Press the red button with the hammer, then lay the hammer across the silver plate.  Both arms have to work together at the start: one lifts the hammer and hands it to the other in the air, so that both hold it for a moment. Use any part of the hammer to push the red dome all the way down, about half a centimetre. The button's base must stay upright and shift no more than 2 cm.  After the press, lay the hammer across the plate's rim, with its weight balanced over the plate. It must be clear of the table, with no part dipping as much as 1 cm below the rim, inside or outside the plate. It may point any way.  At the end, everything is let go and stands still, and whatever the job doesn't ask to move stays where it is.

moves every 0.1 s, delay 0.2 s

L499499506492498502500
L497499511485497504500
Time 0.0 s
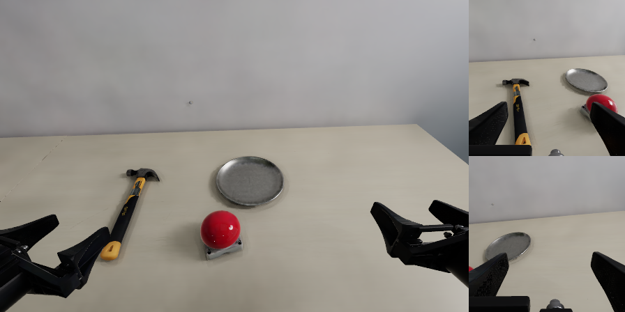C540 R568573301486521597599513511100 L438576298528527592596494473100

L496497517480495505500
L496497521479495505500
L495501525478495505500
L494504527478494505500
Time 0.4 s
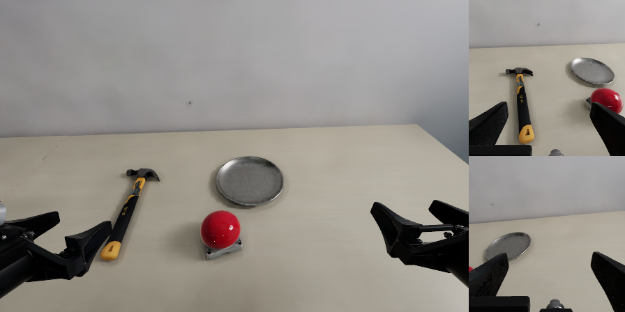C540 R568573301486521597599513511100 L437577302522547585597494478100

L493509529478494505500
L492512530478493504500
L491517531478493504500
L490520532478493504500
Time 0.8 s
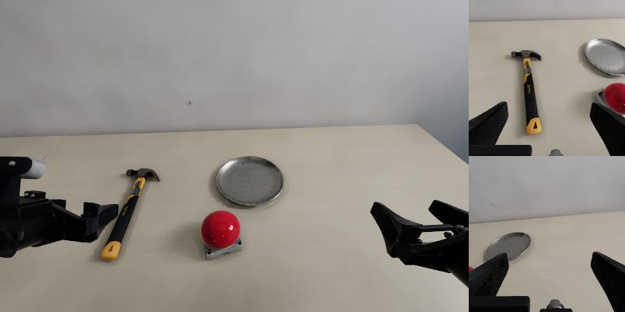C540 R568573301486521597599513511100 L434580311513570571599496486100

L489524530479494504500
L489524526481494503500
L491521521484495503500
L492517517488496502500
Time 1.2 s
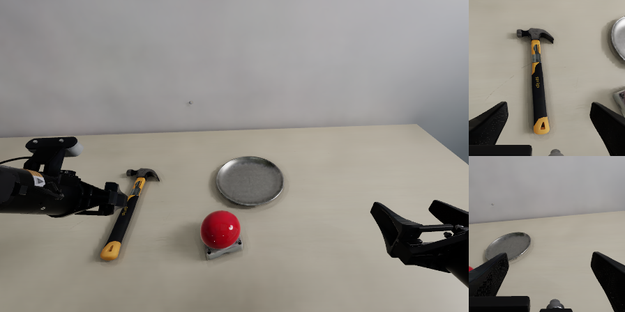C540 R568573301486521597599513511100 L431589320505586550600498494100

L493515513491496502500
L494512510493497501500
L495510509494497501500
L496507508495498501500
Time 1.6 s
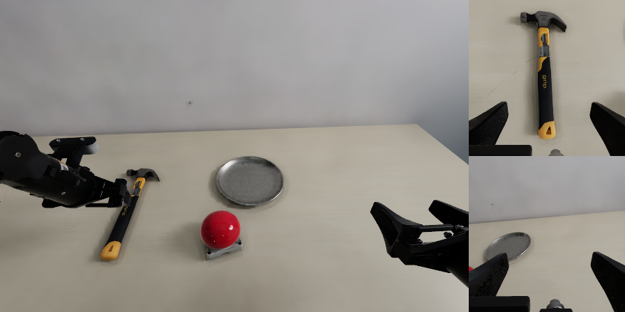C540 R568573301486521597599513511100 L428595324501592539600500498100

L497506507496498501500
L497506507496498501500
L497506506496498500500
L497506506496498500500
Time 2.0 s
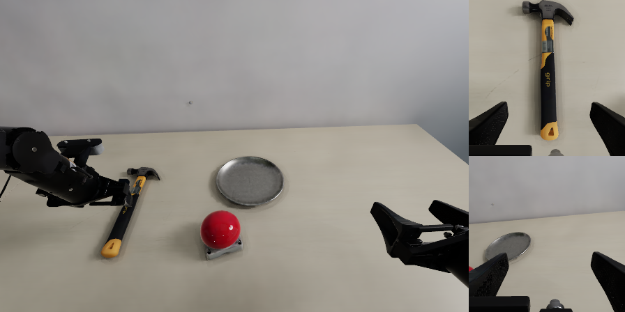C540 R568573301486521597599513511100 L427598326499594534600501500100

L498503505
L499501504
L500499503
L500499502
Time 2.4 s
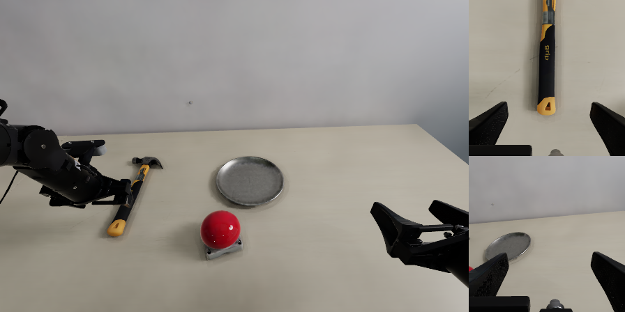C540 R568573301486521597599513511100 L427600327499595531600501501100

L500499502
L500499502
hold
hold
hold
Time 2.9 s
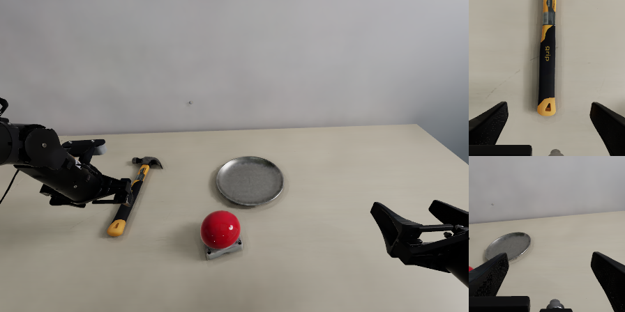C540 R568573301486521597599513511100 L426600327499595531600501501100

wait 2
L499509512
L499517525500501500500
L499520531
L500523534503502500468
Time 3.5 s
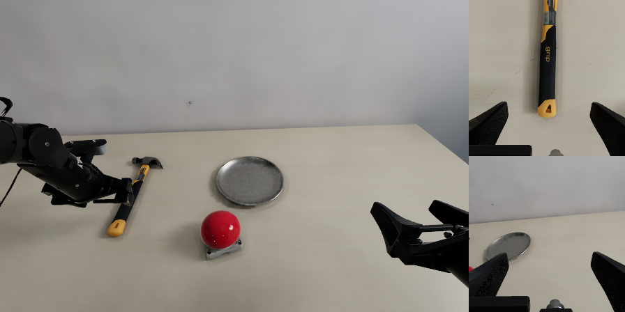C540 R568573301486521597599513511100 L426603330498596528600501502100

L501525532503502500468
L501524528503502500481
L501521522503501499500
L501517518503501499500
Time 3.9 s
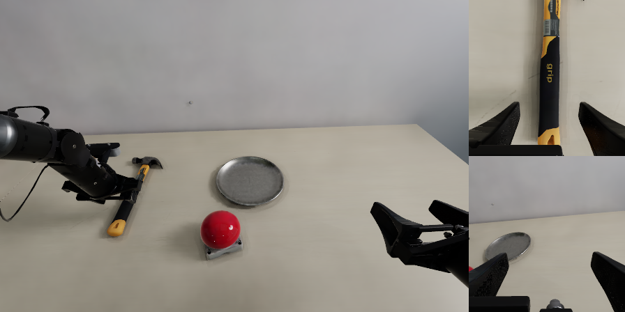C540 R568573301486521597599513511100 L426612339498596528600502500069

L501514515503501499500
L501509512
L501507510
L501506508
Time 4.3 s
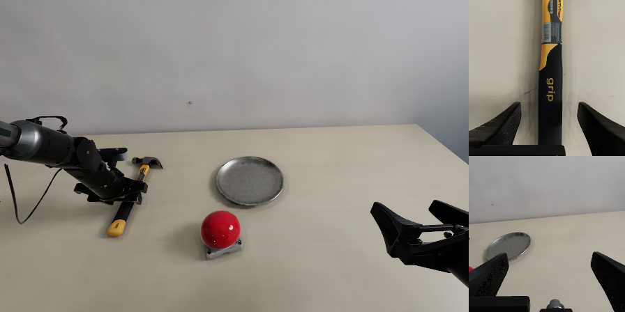C540 R568573301486521597599513511100 L425618342499596528600501499068

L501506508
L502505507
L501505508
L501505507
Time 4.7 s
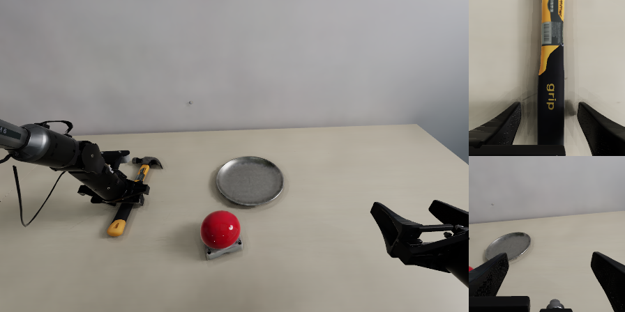C540 R568573301486521597599513511100 L425621344499596528600501499068

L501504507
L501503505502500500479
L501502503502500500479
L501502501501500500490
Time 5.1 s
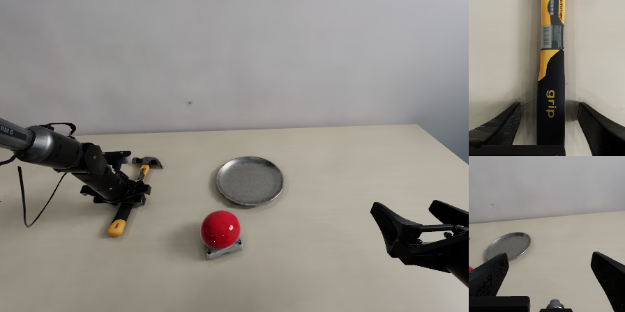C540 R568573301486521597599513511100 L425622345499595530600501499058

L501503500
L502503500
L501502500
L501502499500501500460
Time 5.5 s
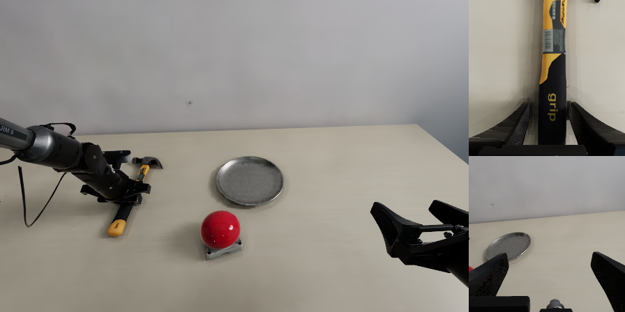C540 R568573301486521597599513511100 L425622346499595531600501500048

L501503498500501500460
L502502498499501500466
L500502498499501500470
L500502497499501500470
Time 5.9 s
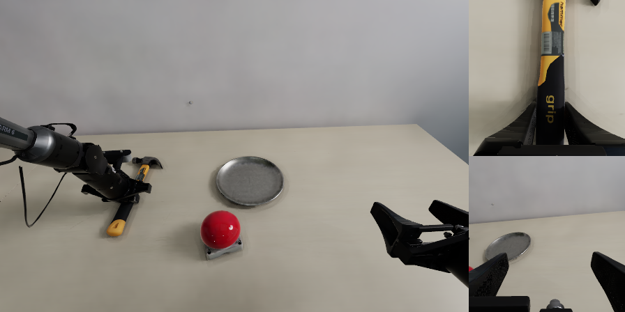C540 R568573301486521597599513511100 L425622346499595532600501500031

L500503497499501500470
L500502498
L500502498
L500502497
L500502497
L500502498
L500502497
L500503497
L500502498
R497499501497498497500 L503488496499503500490
R495498501494496493500 L507473495499505500490
R493496502491494490500 L509461493499506501490
R495496502493496493500 L509463497501505500490
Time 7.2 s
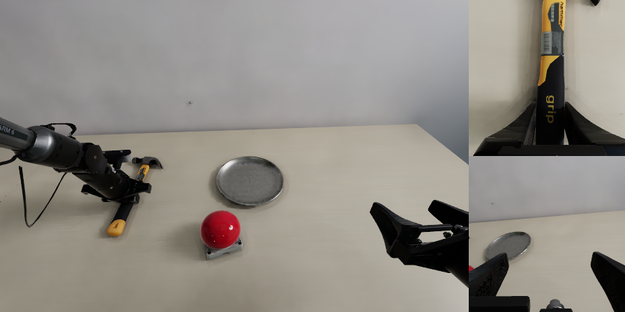C540 R567573301485524596599511512100 L426621345500595530600501499031

R494497502493495493500 L515458502504509500490
R492498503492494492500 L521452505506513499490
R491497503491492490500 L526447504507515499490
R488496505490490488500 L532449501507519498490
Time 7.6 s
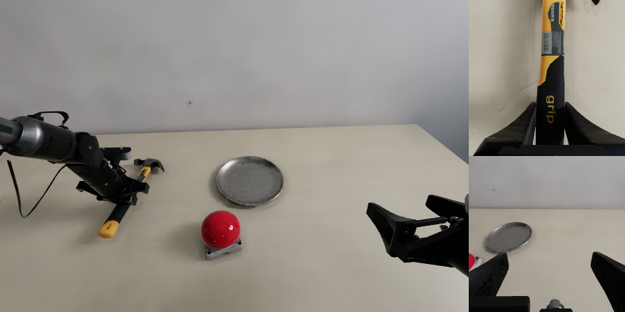C540 R565572302482534593598503518100 L429613340501597524600501490031

R486496506488488487500 L535453497507521498490
R490498504492491490500 L527464500506516498490
R489498505492490490500 L527469499506517498490
R487499507490488489500 L530471498506519498490
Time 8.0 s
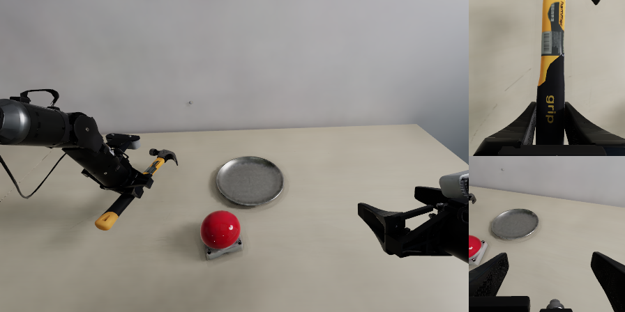C540 R561571303476546586596495529100 L438604338507597524595500470031

R483498509489485487500 L534471496506523498490
R480497509489482488500 L537471495506525497490
R479498510489481489500 L537472495506525497490
R478499510489481490500 L537473495506525497490
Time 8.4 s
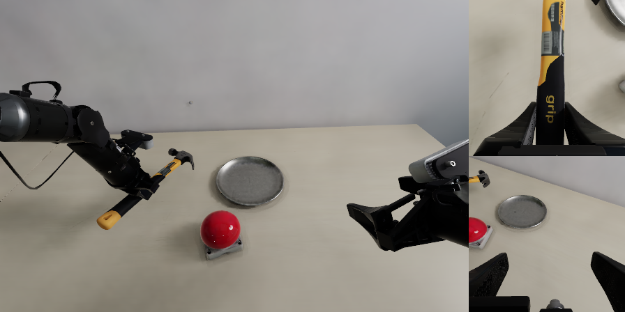C540 R556570305471559576589487544100 L446601334513597520586499450031

R476501510490481491500 L537475495506525496490
R476502510490481492500 L537476494506525496490
R475502510491479492500 L537477493506525496490
R474503510491478493500 L538478493506524496490
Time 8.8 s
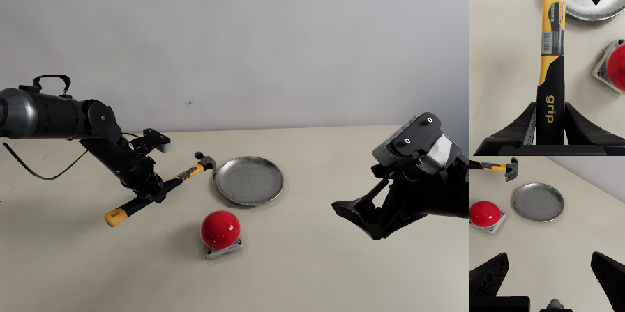C540 R549570309464570561576484563100 L457599331520597515569497428031

R473504510492478494500 L537479492505524496490
R472505510492478495500 L537480492504524496490
R471506510492477496500 L537482491503525496490
R471507510492477497500 L537484490503525496490
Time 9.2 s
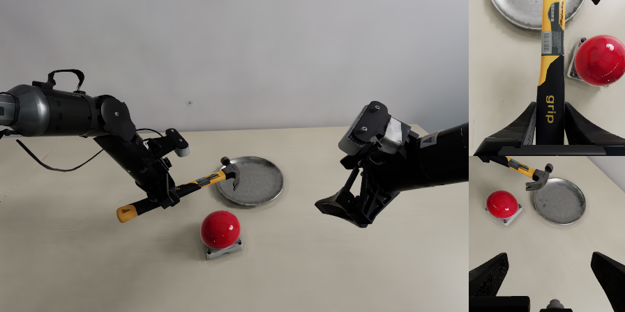C540 R540571313457579544557486581100 L467597327525596511547497412031

R470507509493477499500 L537484490503525496490
R470508508493477500500 L537484489503525496490
R471509507494478501500 L535484490503523496490
R475508506495480501500 L532484491502520496490
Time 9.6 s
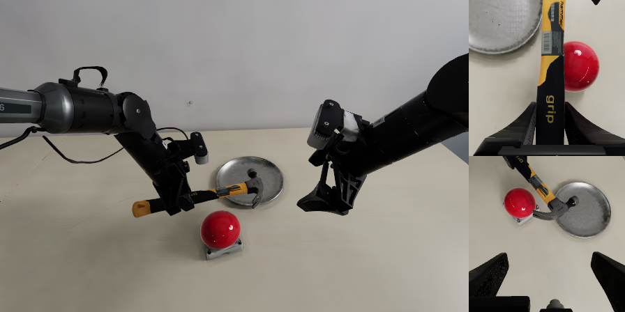C540 R531574317450583525534492594100 L477596323527596503521497402031

R479507504496483501500 L527485492502517496490
R486504502497489501500 L519485495502511496490
R488503501497491502500 L513485498502506496490
R489503500497492502500 L509484500502503496490
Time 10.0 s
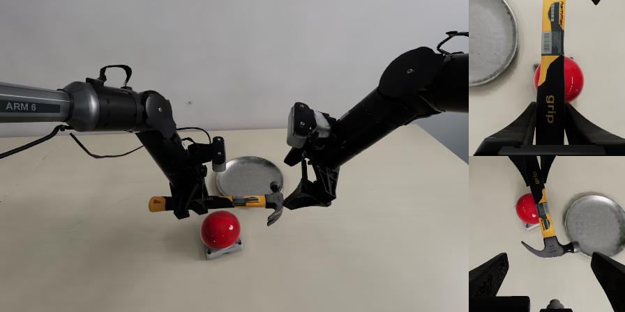C540 R524577320447584513517496598100 L484597321528596497502497400031

R489504500497492502500 L508484501502501495490
R489504500498492502500 L508484500502501495490
R490503500498492502500 L508484500502501496490
R490503500498492502500 L506486501502501496490
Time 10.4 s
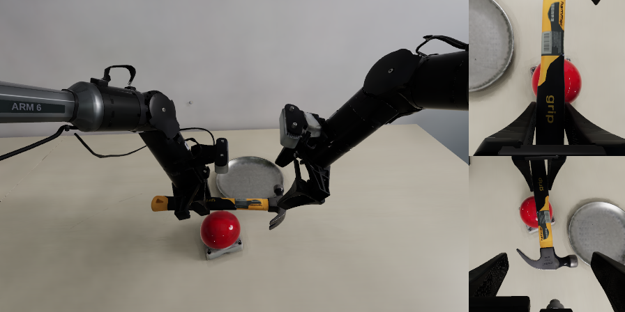C540 R521579320445583507509498600100 L485596321529596497500497400031

R491503500497493501500 L504488501502501497490
R493502499498495501500 L503493500
R496500498498497501500 L501497500
R497500498
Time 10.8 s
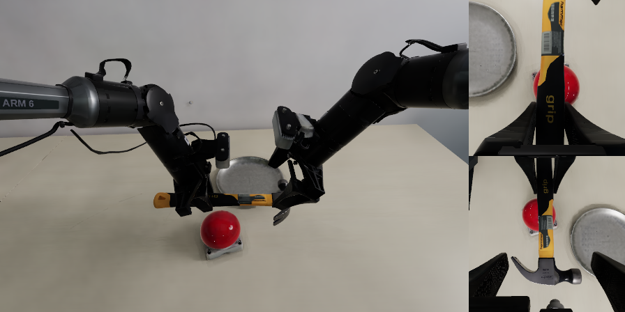C540 R519580321444583502503499600100 L486593321532595498499498400031

R497499498
R498499498
R498500498
R498500498
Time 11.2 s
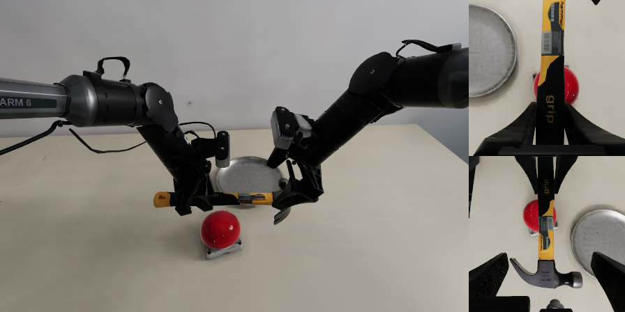C540 R518580321444583502502500600100 L486593321532595498499498400031

hold
hold
hold
hold
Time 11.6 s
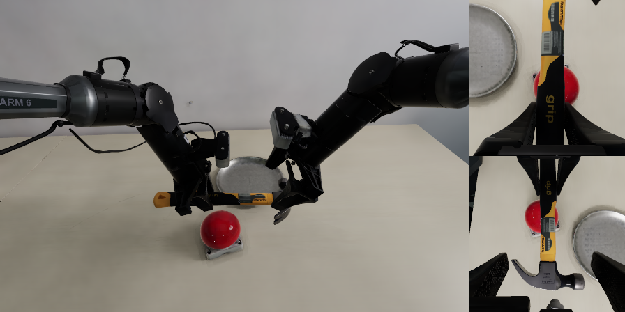C540 R518580321443582500501501600100 L486593321532595498499498400031

R493509500500500500462
R487516500500501500462
R487518501501501500477
R490518502501502500495
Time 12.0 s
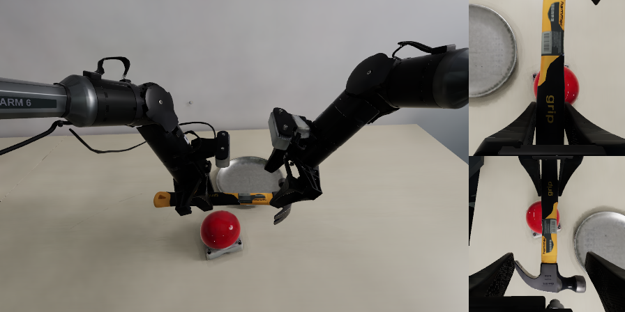C540 R516581320443582499500502600066 L486593321532595498499498400031

R492517502
R492515502
R493513501
R495511501
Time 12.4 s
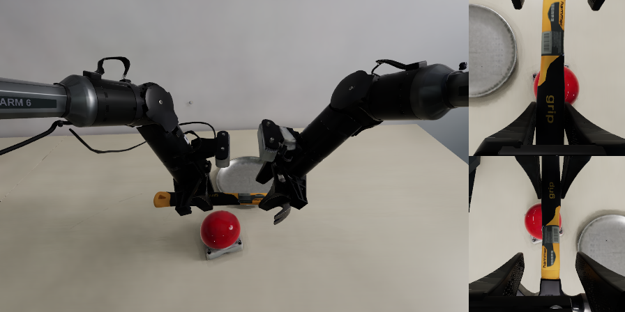C540 R512586320443582499501501600062 L486593321532595498499498400031

R496511501
R498509501
R498509500
R497509500
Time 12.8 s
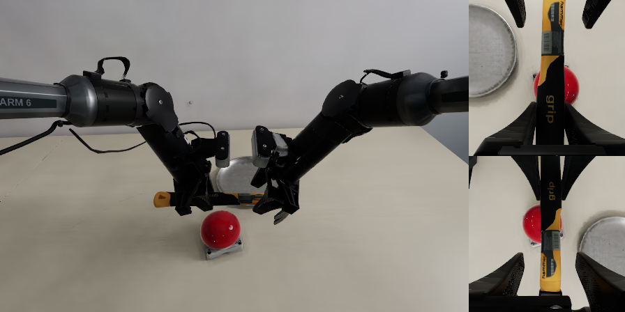C540 R510589320443582500501501600062 L486593321532595498499498400031

R498508500
R500506500500501500460
R501505500500501500460
R502504501500501499460
